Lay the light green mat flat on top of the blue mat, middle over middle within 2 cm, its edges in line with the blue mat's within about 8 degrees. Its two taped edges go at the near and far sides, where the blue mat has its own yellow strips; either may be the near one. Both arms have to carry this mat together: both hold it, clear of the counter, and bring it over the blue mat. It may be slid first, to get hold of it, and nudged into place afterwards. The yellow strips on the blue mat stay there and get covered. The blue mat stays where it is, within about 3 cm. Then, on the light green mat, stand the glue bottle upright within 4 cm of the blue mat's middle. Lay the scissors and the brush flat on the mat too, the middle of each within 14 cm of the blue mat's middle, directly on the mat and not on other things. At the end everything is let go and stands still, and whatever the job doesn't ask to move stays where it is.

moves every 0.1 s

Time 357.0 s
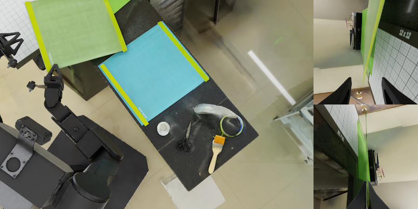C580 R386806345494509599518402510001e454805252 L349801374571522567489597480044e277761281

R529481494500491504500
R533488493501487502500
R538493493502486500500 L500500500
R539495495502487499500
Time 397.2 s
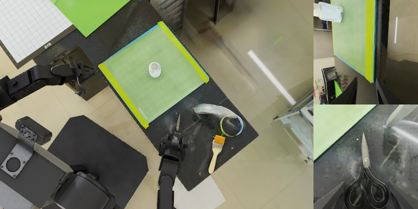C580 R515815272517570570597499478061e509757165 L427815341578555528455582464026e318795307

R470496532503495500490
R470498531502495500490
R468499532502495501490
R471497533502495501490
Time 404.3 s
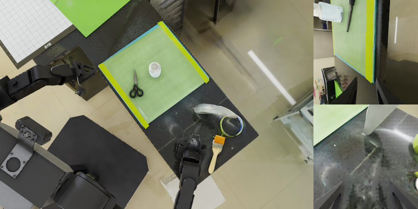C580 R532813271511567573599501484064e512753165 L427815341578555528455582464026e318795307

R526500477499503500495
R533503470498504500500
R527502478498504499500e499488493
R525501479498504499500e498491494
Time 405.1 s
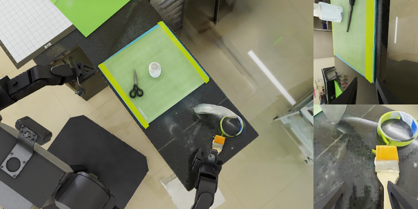C580 R549814257516568572597501477061e512745161 L427815341578555528455582464026e318795307

R513499490499502499495
R510499490499501499495
R512498489
R511499490
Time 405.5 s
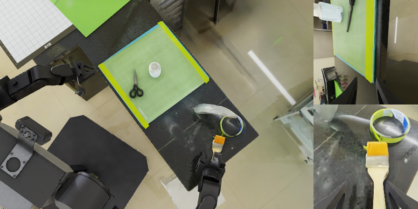C580 R552814254517568571597500476056e512744161 L427815341578555528455582464026e318795307

R510499492499502500500
R509498493
R508498493
R509498493
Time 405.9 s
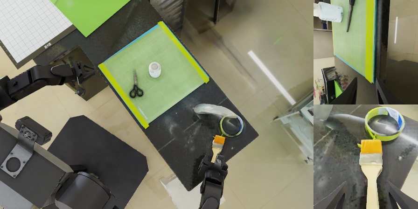C580 R554814253518568571597501475056e512743161 L427815341578555528455582464026e318795307

R508498494
R505498496
R503497498
R502497498
R502497498
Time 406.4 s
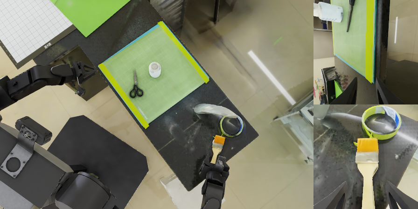C580 R555814252518568571597500474056e512742161 L427815341578555528455582464026e318795307

R502498498
R501498500
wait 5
R500506502
R501513504
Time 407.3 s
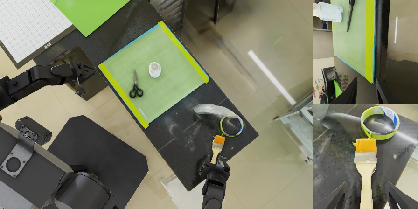C580 R556814252519568571597500474056e513742161 L427815341578555528455582464026e318795307

R504516505
R503518505
R500518503
R500514504
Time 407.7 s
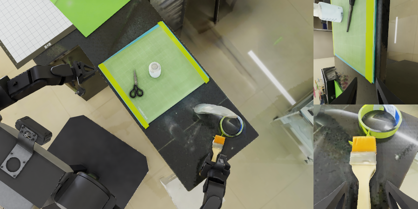C580 R558819253519568571597500474056e513746163 L427815341578555528455582464026e318795307

R500509503
R501507503
R499506502
R499504502
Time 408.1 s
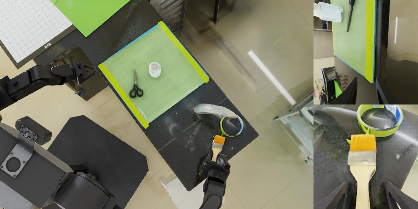C580 R558820254519568571597500474056e513748164 L427815341578555528455582464026e318795307

R499504501500500500460
R499503502500500500460
R499503501500500500475
R498503501501500500484
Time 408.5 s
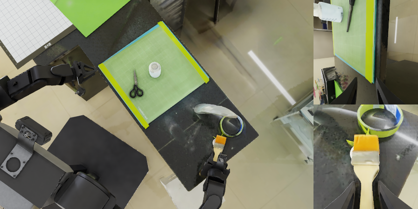C580 R558820254519568571597500474033e513748164 L427815341578555528455582464026e318795307

R499503500500500500484
R499503500500500500484
R499497499
R499492499
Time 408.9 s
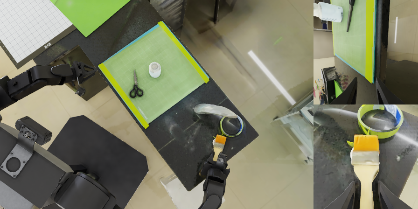C580 R558820254520568571597499474033e513748164 L427815341578555528455582464026e318795307

R498480500
R497473499
R499476502
R502482506
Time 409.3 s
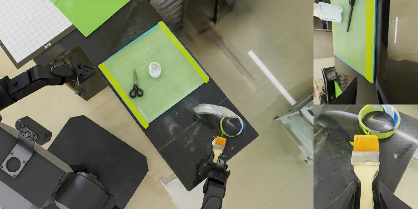C580 R557816252519569570596500473033e513744162 L427815341578555528455582464026e318795307

R499491505
R499492504
R499492505
R500495503
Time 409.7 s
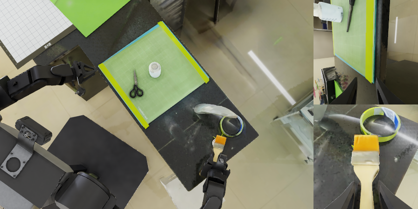C580 R557815253519568571597500474033e513744162 L427815341578555528455582464026e318795307

R501497501
R501497501
R501498500
hold
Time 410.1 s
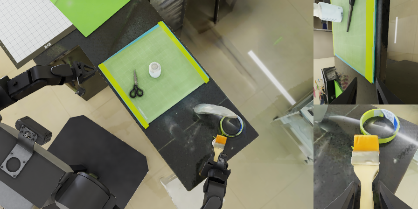C580 R557814254519568571597500474033e513743162 L427815341578555528455582464026e318795307

hold
hold
R488500506499501501490
R475500511499503501490
R461499519501502501490
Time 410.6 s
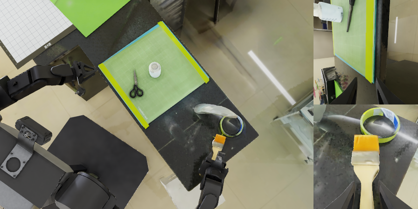C580 R554813255523570568595498470033e512744162 L427815341578555528455582464026e318795307

R456500522501501502490
R455502521501501502490
R470500515
R470501516501500501490
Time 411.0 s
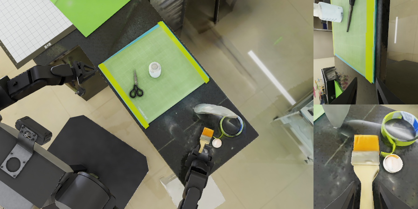C580 R542813261525570567594499466033e509750160 L427815341578555528455582464026e318795307

R470502517499502500490
R459500524502501501490
R469497520503499501490e489526503
R474497521502500501490e490528507
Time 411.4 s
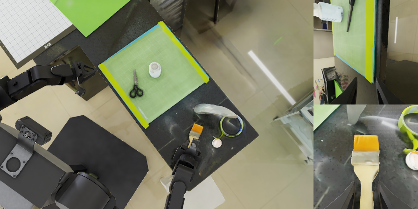C580 R531814265526572564593500463033e506758162 L427815341578555528455582464026e318795307

R476498524501503500490
R466496533502502501490
R472497523
R477497525503501501490
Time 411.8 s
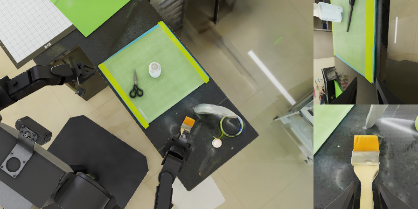C580 R522815273528573563591500459033e503769167 L427815341578555528455582464026e318795307

R480499527500503500490
R473496539502503501490
R477496529503501501490
R482497529503501501490
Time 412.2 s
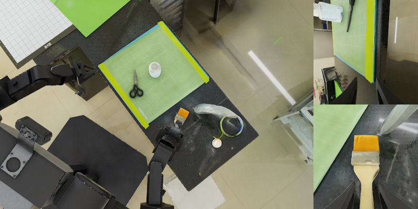C580 R515814282530573562589501455033e501779176 L427815341578555528455582464026e318795307

R487499531500503499490
R484497543502503500490
R486500531
R493503527500502501490
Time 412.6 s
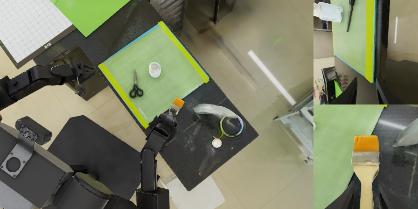C580 R509813293533573560587501451033e499788190 L427815341578555528455582464026e318795307

R497503531498504500490
R496499544500504500490
R493499533
R495503528500502500490e491513531
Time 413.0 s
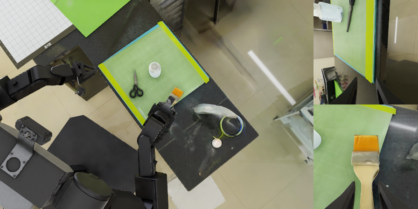C580 R508813304535573558585501447033e498794204 L427815341578555528455582464027e318795307

R497504531498503500490e490513537
R494502542500504501490
R495497533
R497504523499502500490
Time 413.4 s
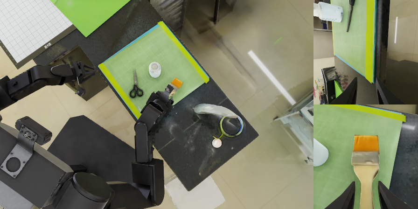C580 R506813315537574556583501444033e495797216 L427815341578555528455582464027e318795307

R498508520498502500490
R498508523499502500490
R496503523
R498503516500501499490
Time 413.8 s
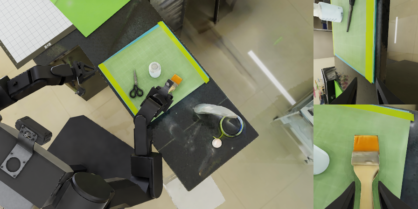C580 R506816321537575554581501442033e493798221 L427815341578555528455582464026e318795307

R499505510
R498506508499501499490
R498507507
R498506507
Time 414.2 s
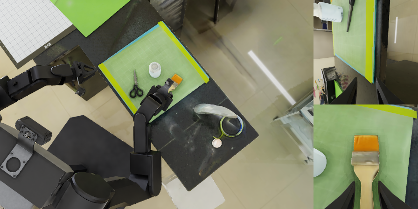C580 R506819322539576553580500441033e492799223 L427815341578555528455582464026e318795307

R498503507500501499490
R498504506
R497504506
R497503504
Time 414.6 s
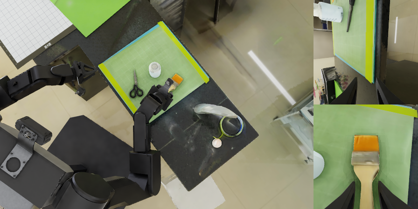C580 R506820322540575552580500440033e491799224 L427815341578555528455582464026e318795307

R497502504
R497501505
R497501504
R496502504500499500522
R498500503500499500522
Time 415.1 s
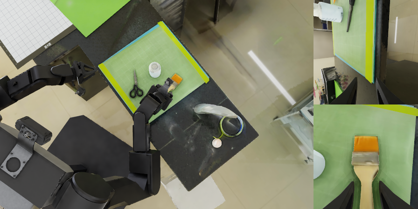C580 R505820323539575553580500440043e491799224 L427815341578555528455582464026e318795307

R499500502500500500517
hold
R500499502
R501498501
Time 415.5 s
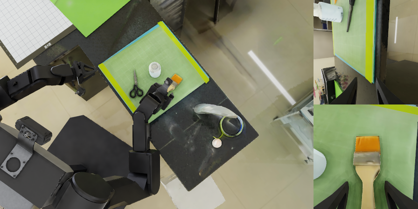C580 R505821323539576552580500440052e491800224 L427815341578555528455582464026e318795307

R501499501
hold
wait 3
R499486499503500498500
R498473498506500496500
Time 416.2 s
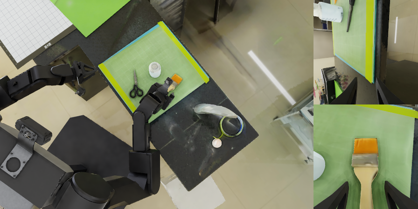C580 R506818323541574553579499439052e491800224 L427815341578555528455582464026e318795307

R487462486510499493500
R477460473512499492500
R472472467510498494500
R475480468507498495500
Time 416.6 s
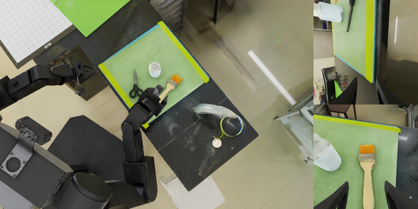C580 R499806317548562562579500439052e489801218 L427815341578555528455582464026e318795307

R486486482504498497500
R494493492
R499500497
R501501497
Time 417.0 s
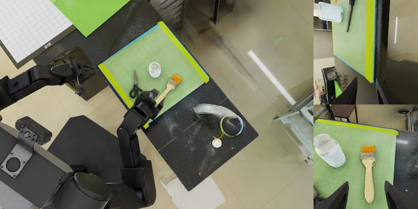C580 R496802313549558565580500440052e487802214 L427815341578555528455582464026e318795307

R501501496
R500501496
R500502497
R499502498
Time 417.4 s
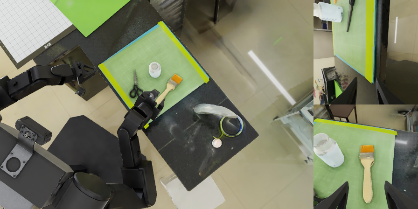C580 R496802313549558565580500440052e488801214 L427815341578555528455582464027e318795307

R499501498
hold
hold
hold
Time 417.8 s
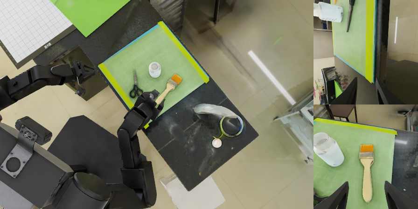C580 R496802312549558565580500440052e488801213 L427815341578555528455582464027e318795307

hold
hold
hold
hold
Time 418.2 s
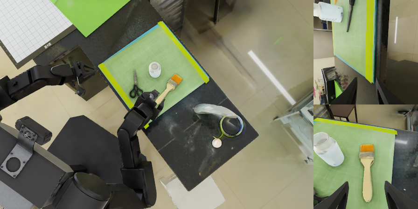C580 R496802312549558565580500440052e488801213 L427815341578555528455582464027e318795307

hold
hold
hold
hold
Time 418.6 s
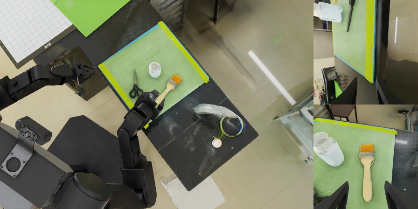C580 R496802312549558565580500440052e488801213 L427815341578555528455582464027e318795307

hold
hold
hold
hold
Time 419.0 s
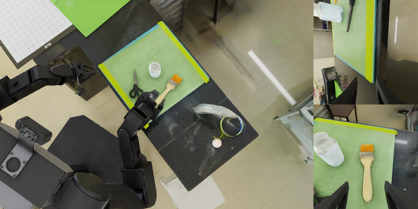C580 R496802312549558565580500440052e488801213 L427815341578555528455582464027e318795307

done
